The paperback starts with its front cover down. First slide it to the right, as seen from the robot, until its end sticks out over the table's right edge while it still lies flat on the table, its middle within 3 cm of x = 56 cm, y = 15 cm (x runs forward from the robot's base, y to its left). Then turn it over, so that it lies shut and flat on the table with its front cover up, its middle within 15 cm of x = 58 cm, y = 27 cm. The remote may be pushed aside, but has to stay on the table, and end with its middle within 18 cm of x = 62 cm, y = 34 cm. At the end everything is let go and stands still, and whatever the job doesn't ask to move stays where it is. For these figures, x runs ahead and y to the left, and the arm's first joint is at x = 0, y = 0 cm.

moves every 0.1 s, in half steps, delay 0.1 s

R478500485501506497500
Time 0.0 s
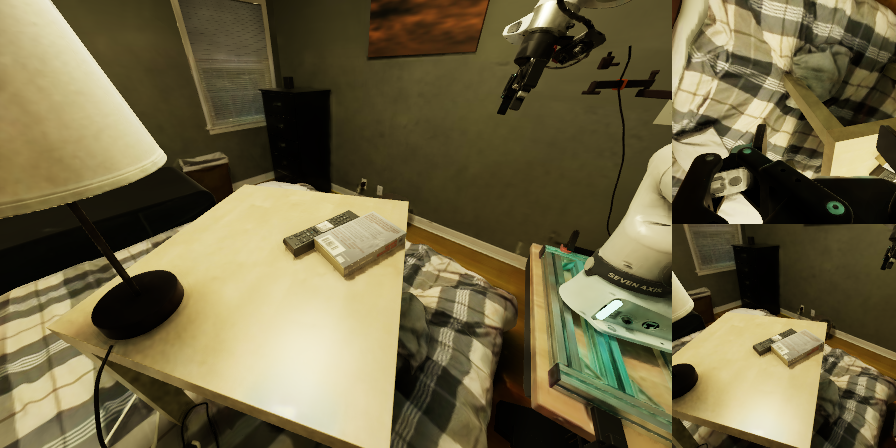C534 R607530418474594480472472408088e692470331

R457502471501512497500
R418504444500522493500
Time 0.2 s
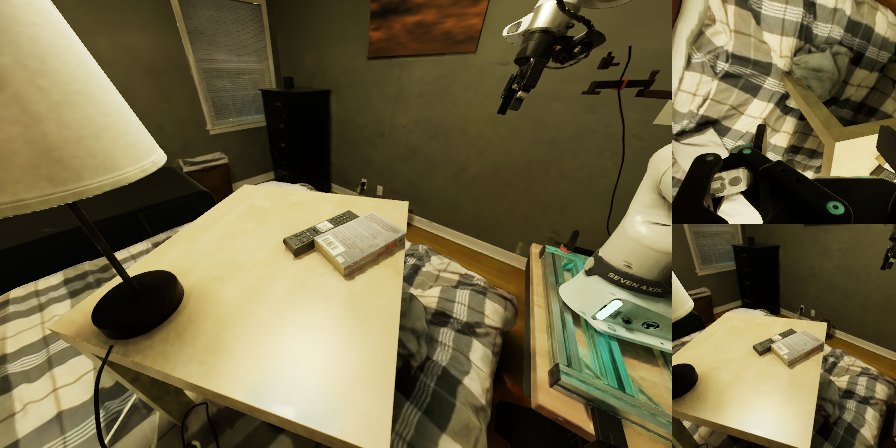C534 R607530417475595480471472408088e691470331

R389506425502532492500
R366508408502538492500
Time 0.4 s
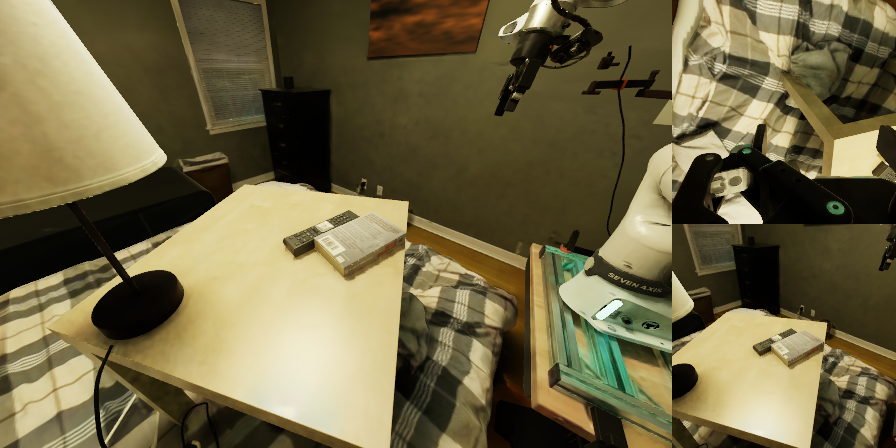C534 R601531414476595481466473410088e690470330

R359512401502542489500
R358514399502546489500
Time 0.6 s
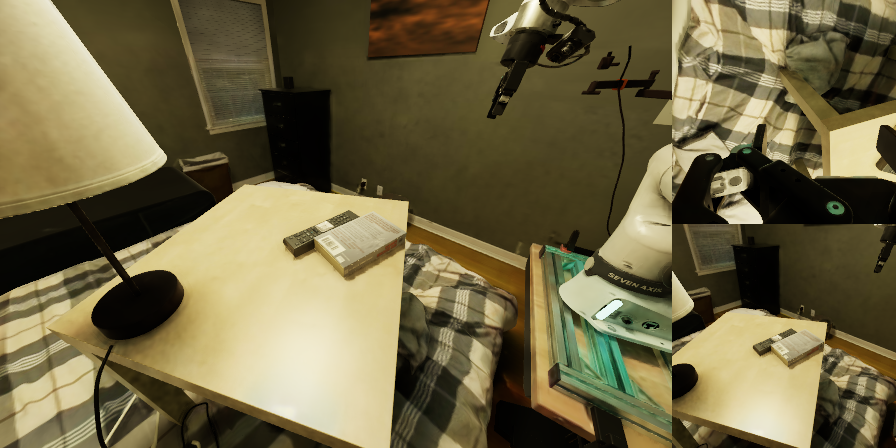C534 R591531407477596483457475413088e689469329

R357518402501548490500
R355520406501550490500
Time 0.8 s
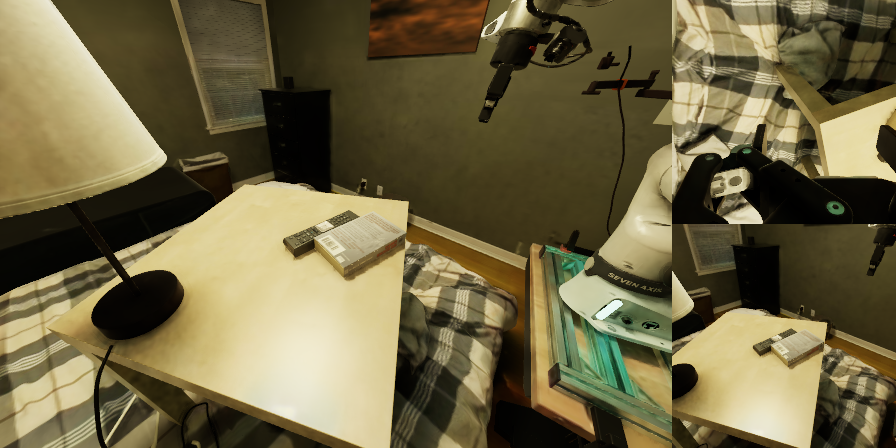C534 R581532398478597487447477418088e686469328

R354524409500550488500
R353526407498550487500
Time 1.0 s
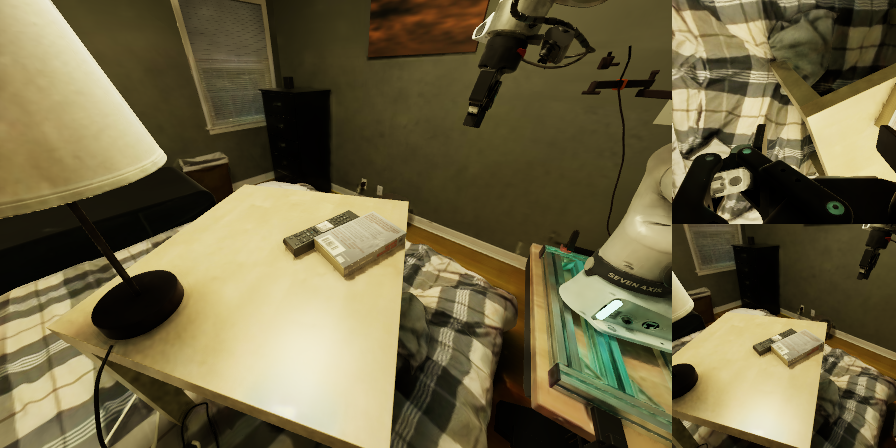C534 R570533391480597490437479425088e683467328

R349524408498552487500
R345524410498552487500
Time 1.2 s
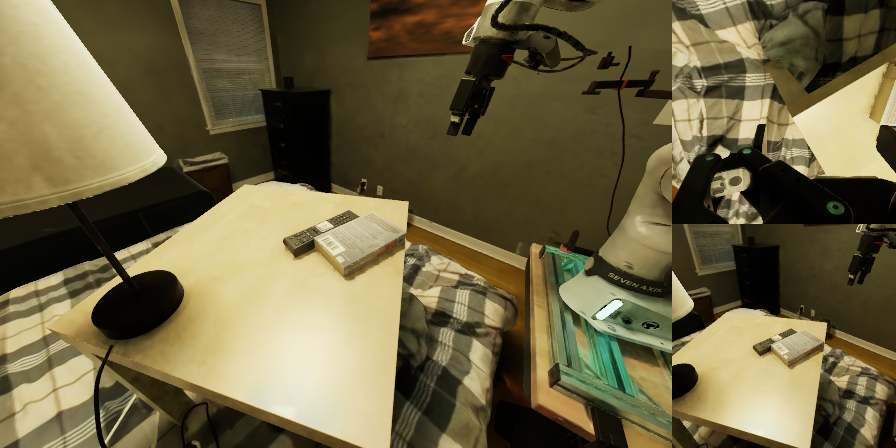C534 R561536383482598493428482433088e678466328

R343526409498554487500
R342530412497556485500
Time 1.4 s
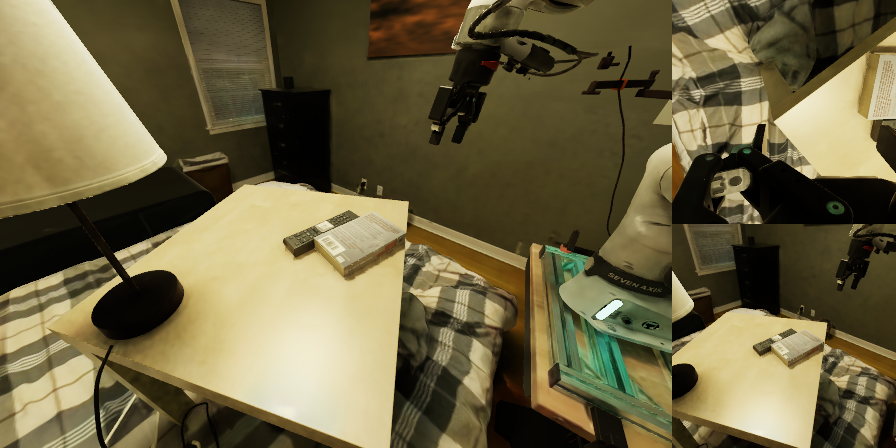C534 R550538375485599495419485443088e671464330

R343534417499558484500
R340540420499560484500
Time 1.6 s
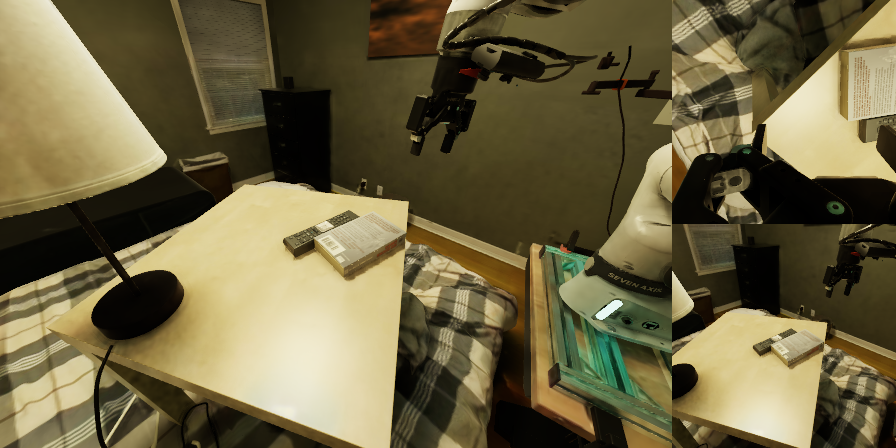C534 R540541367488599497412488455088e663462333

R339546421498560482500
R343550424498560482500
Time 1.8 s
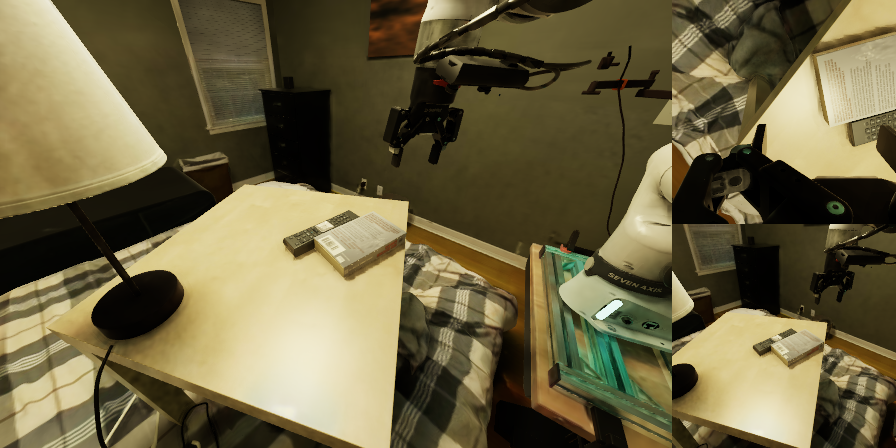C534 R531544360491600499406491468088e653462337

R348552425498560482500
R373546437497544485500
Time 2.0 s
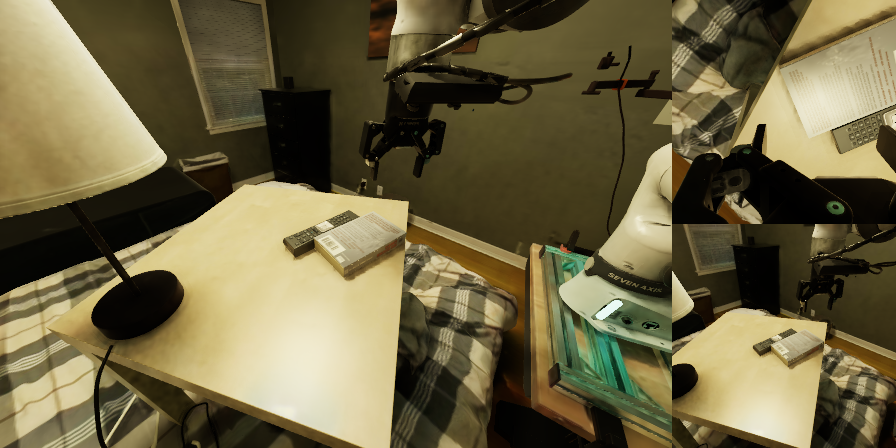C534 R520548354494600501402495482088e643462343

R394538447495530489500
R428520471497516492500
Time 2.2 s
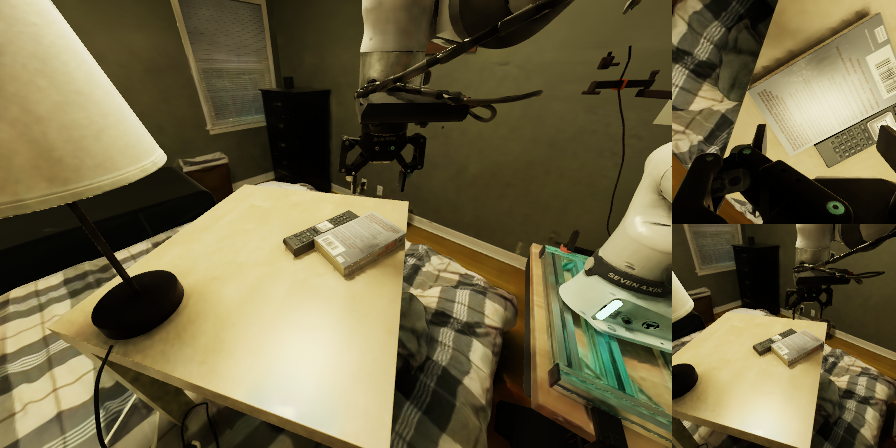C534 R512552349498600501400498493088e632465348

R458504487499510496500
R479492497501506497500
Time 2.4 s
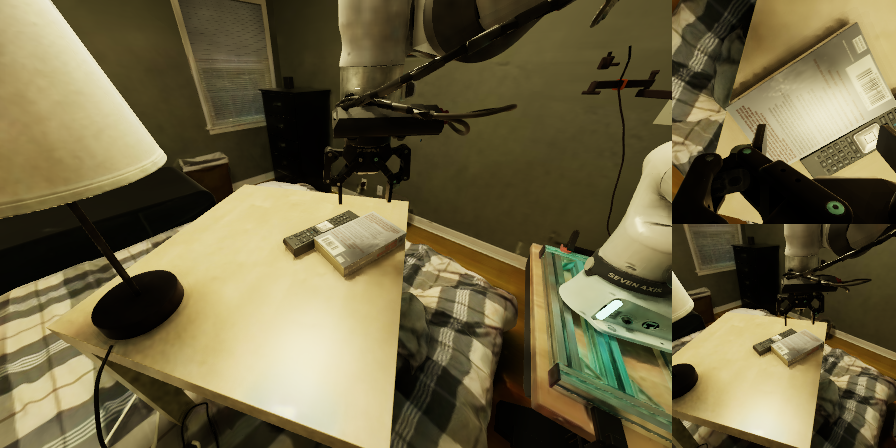C534 R506555346499600499400499496088e626467351

R493486500
R497486499
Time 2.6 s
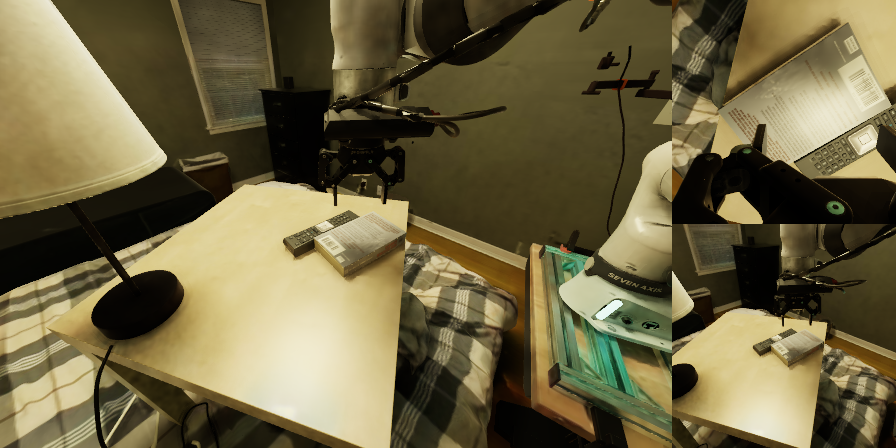C534 R505555346499600499400499497088e624468352

R499490498
R499494498
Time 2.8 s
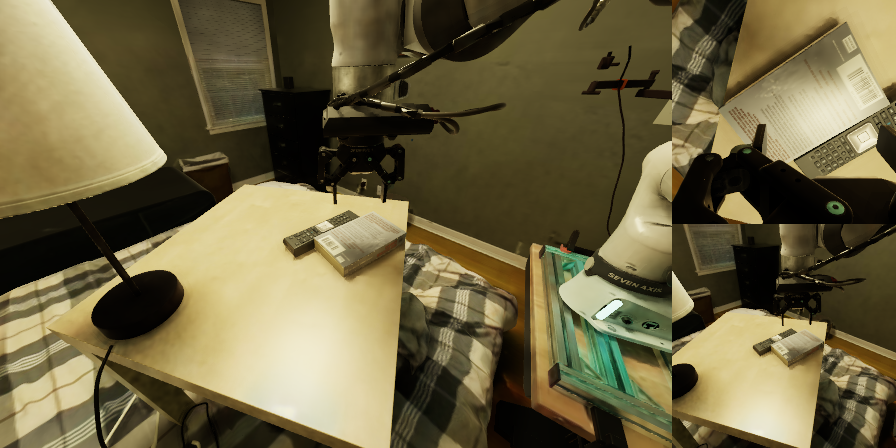C534 R505554346499600499400499498088e624468352

hold
hold
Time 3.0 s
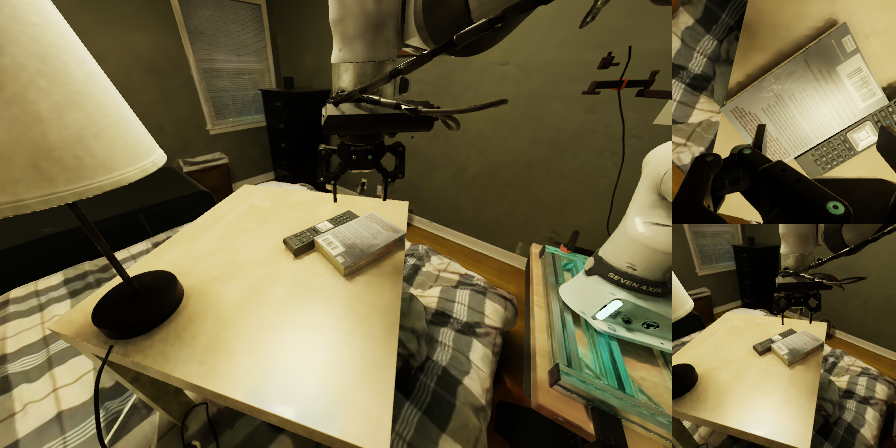C534 R505553346500600500400500498088e624468351

hold
hold
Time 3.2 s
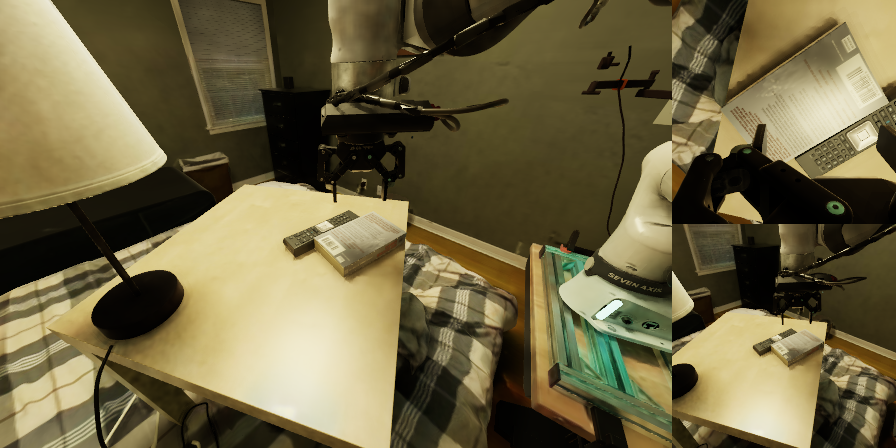C534 R505553346500600500400500499088e624468351

hold
hold
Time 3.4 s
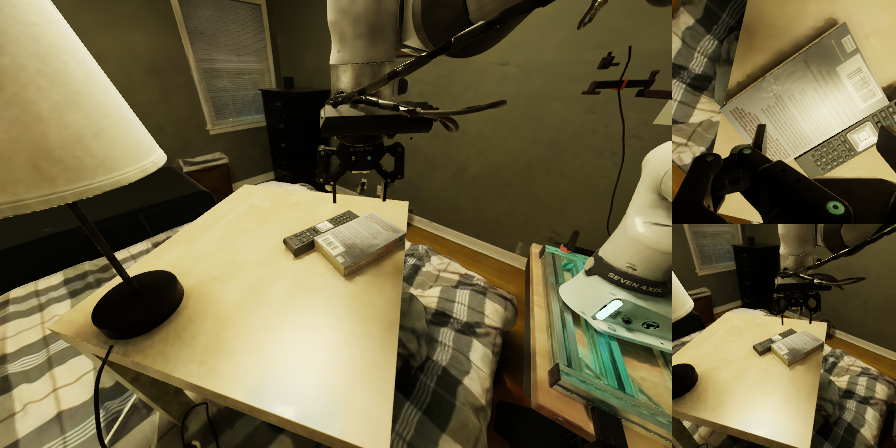C534 R505554346500600500400500499088e623468352

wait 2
R495502482
R490506466
R481518438
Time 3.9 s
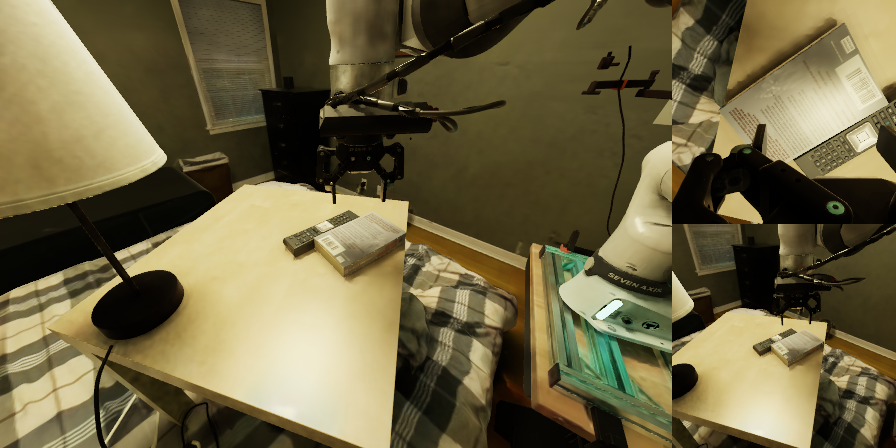C534 R504554345500600500400500499088e623469352

R472528418
R469554413
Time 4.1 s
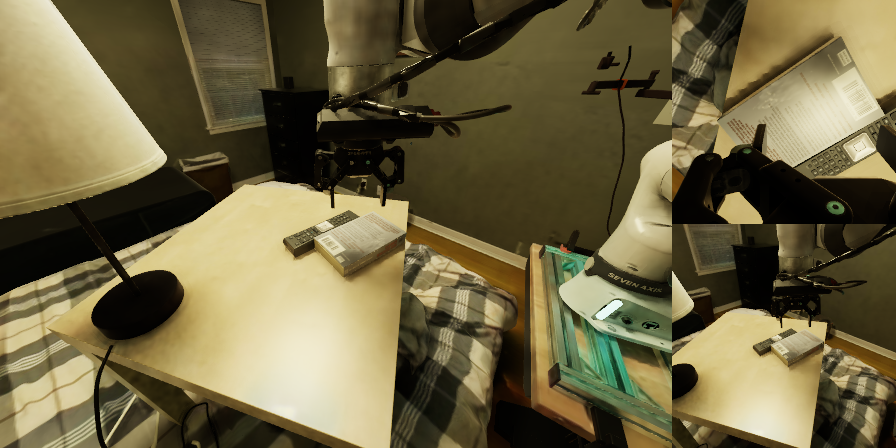C534 R504555341500600500400500499088e622469351

R467574414
R471590440
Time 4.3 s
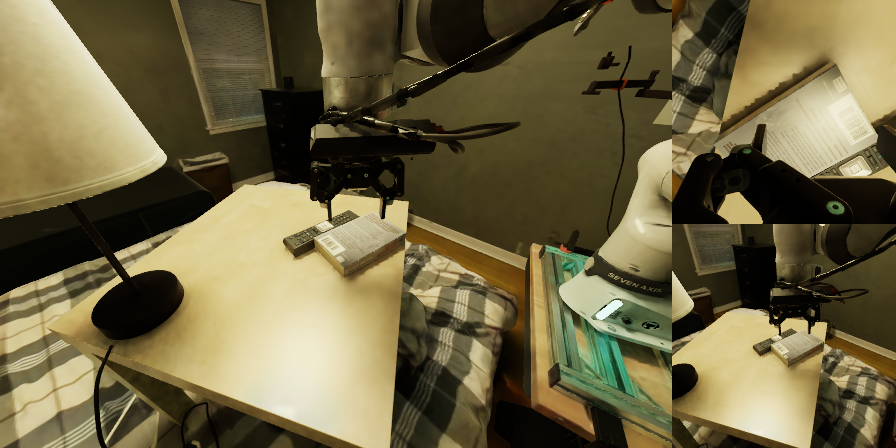C534 R502558334501600501400501498088e619470350

R477596465
R485590488
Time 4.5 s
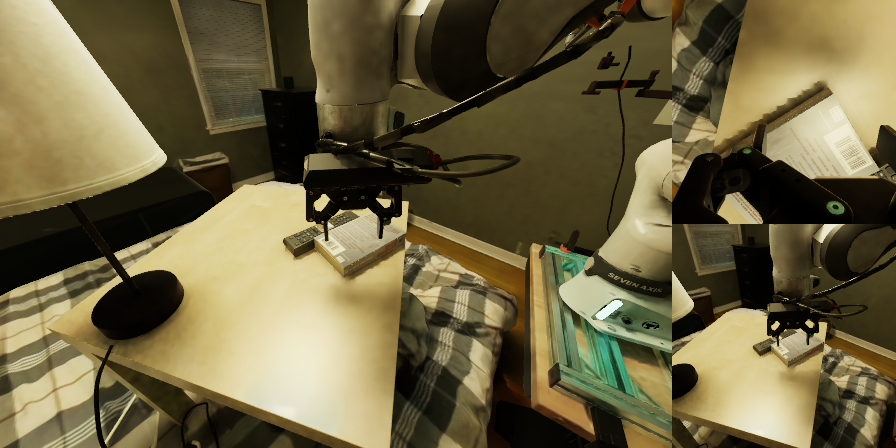C534 R501564328501600500400501498088e615472350

R491580501
R496566505
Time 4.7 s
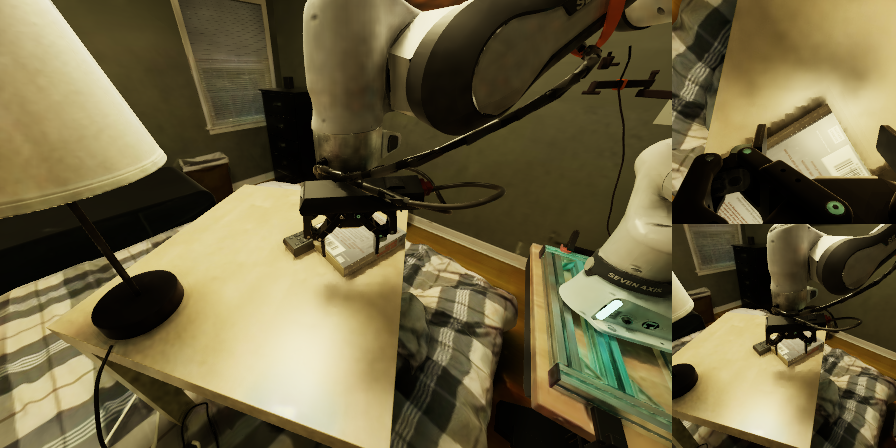C534 R499571327502600500400502498088e612474351

R501554504
R502542503
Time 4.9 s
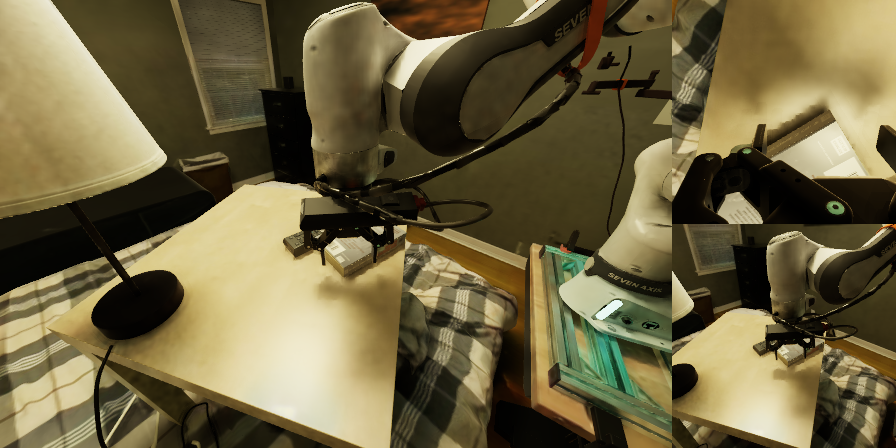C534 R499576327502600499400502498088e610476352

R502536503
R503522512
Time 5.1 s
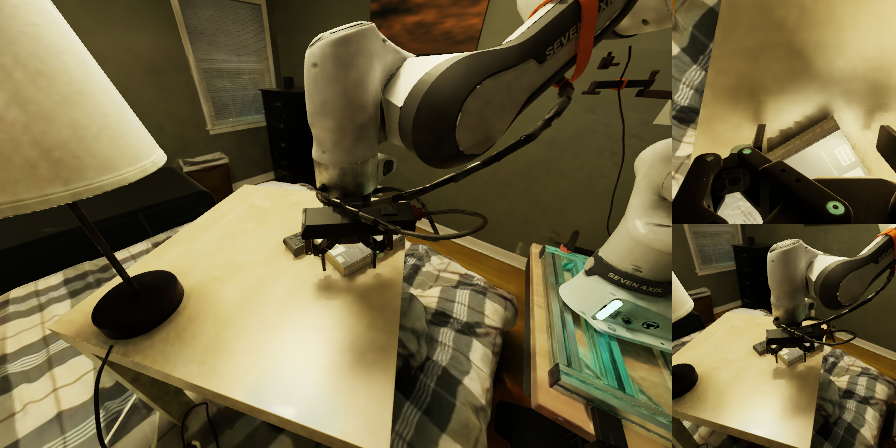C534 R499579327502600499400502498088e610476352

R504514521
R505506533
